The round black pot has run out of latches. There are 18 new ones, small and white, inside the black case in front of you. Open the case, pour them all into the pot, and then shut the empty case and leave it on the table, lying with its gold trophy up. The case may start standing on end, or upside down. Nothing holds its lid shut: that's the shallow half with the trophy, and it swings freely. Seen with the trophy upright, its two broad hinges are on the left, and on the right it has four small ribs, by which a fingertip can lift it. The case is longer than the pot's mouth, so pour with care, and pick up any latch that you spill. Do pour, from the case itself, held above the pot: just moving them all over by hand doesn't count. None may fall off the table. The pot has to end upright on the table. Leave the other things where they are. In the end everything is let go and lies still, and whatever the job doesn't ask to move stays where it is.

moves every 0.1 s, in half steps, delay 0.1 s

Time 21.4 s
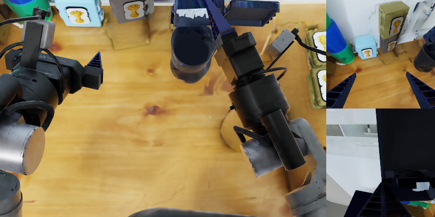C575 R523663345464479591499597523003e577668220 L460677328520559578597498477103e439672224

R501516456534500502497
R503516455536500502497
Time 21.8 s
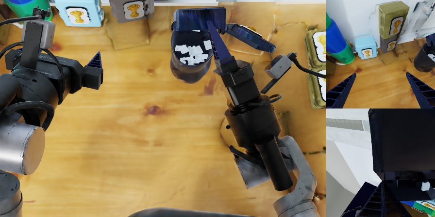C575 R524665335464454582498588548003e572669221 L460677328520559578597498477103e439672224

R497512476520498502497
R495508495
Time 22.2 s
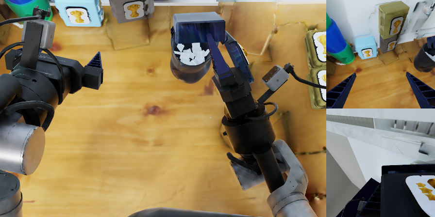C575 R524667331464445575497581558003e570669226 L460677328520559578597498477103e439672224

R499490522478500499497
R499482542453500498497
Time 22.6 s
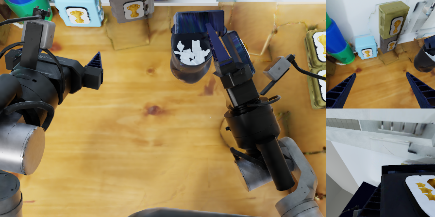C575 R523667337464464586499592538003e576669220 L460677328520559578597498477103e439672224

R501470542449500498497
R503468540449500498497
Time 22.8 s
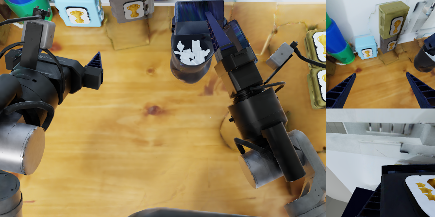C575 R523665342463482591500598519003e579668218 L460677328520559578597498477103e439672224

R502474534447500498497
R501472528447500498497
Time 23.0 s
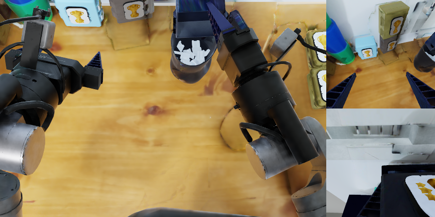C575 R524665346463502593501600498003e579668220 L460677328520559578597498477103e439672224

R504484520445500499497
R508488513445500497497
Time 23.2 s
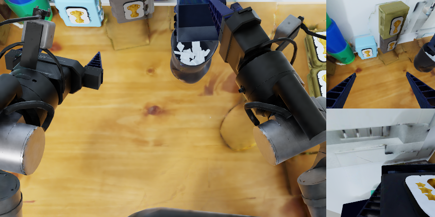C575 R524664348463522590502597477003e579666227 L460677328520559578597498477103e439672224

R518500500447500496497
R525506491449500496497
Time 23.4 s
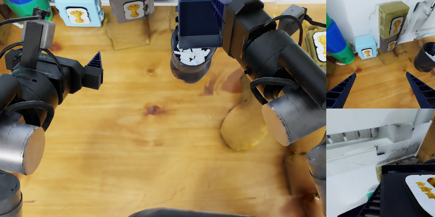C575 R525664349464541584503590457003e580662236 L460677328520559578597498477103e439672224

R538524479449500496497
R545528470451500496497
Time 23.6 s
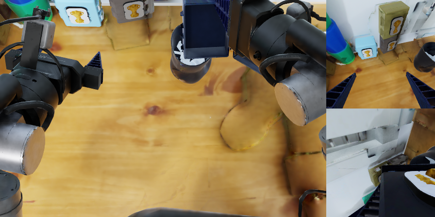C575 R528666346464557574504580440003e582657243 L460677328520559578597498477103e439672224

R552538463449502496497e507464541
R550540462449502496497e501464540
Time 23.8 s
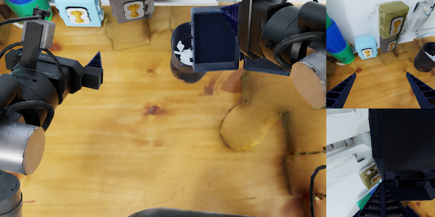C575 R533670343465570562505568427003e584653248 L460677328520559578597498477103e439672224

R545540460449500498497
R549540460449500496497
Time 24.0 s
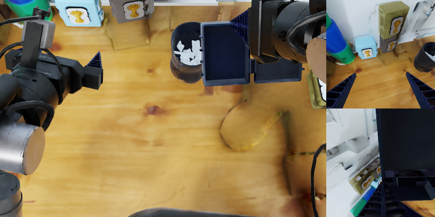C575 R537675338466581548506553415003e584649252 L460677328520559578597498477103e439672224

R532522478471502497497
R510504497492502499497
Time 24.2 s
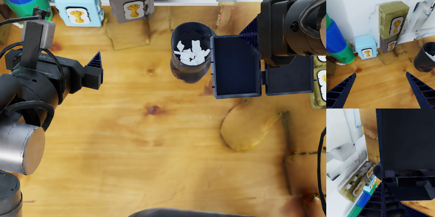C575 R542679334467588535506539408003e585646255 L460677328520559578597498477103e439672224

hold
hold
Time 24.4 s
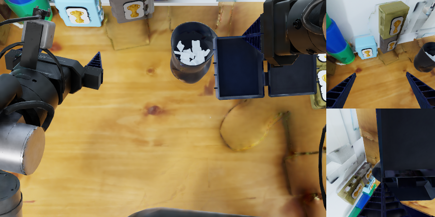C575 R542679334467588533506537407003e585645256 L460677328520559578597498477103e439672224

hold
hold
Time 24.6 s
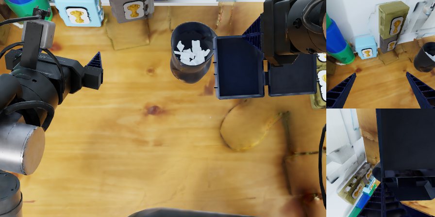C575 R542679334467588533506537407003e585645256 L460677328520559578597498477103e439672224

R512534482488510501497
R526570465478520503497
R535592453472524503497
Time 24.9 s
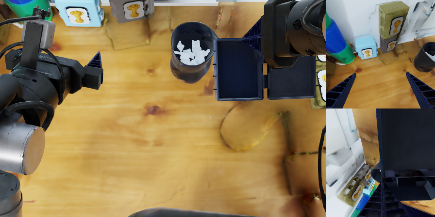C575 R544683332468590531501533406003e585646255 L460677328520559578597498477103e439672224

R533590454472524503497
R531588458472524503497e517512474
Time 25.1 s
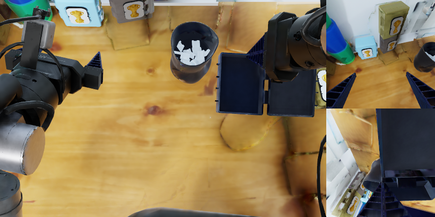C575 R547692328469592524492523403003e586649252 L460677328520559578597498477103e439672224

R529586460474524503497e517508478
R527588471478518503497
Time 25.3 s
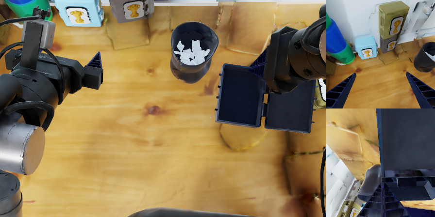C575 R550700324470594518483514402003e587650250 L460677328520559578597498477103e439672224

R516588480482516502497
R503588494484512502497
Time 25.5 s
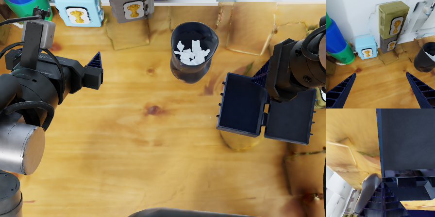C575 R552709321470594514477507403003e587651248 L460677328520559578597498477103e439672224

R496586500488510501497
R498562502494506501497
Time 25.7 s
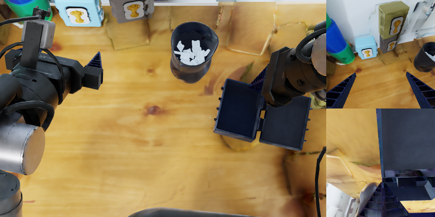C575 R552718321470595510473502404003e585652249 L460677328520559578597498477103e439672224

R500540500
R500520502
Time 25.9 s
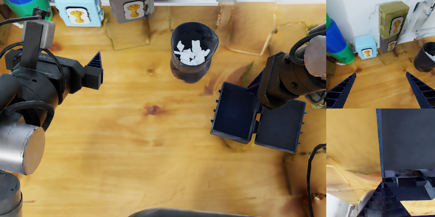C575 R552724321470595509472500404003e583652250 L460677328520559578597498477103e439672224

R498512500
R500506500500500500514
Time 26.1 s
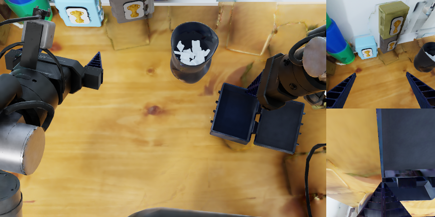C575 R552725321470595509471500404003e582652250 L460677328520559578597498477103e439672224

R500502500500500500513
R500500500500500500510
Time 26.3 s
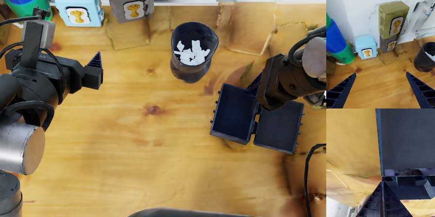C575 R552726321470595509471500404009e582652250 L460677328520559578597498477103e439672224

hold
hold
